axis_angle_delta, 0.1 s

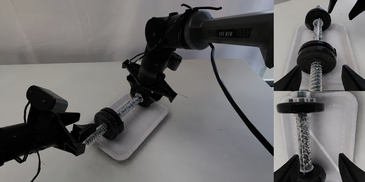R 405 -51 131, 29 18 -94, -57 -76 -32, 54. L 296 100 136, 71 -54 -45, -61 -79 0, 55. Camera -10 -43 462, 79 2 -61, 0 -100 -4

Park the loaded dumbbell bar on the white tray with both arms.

done
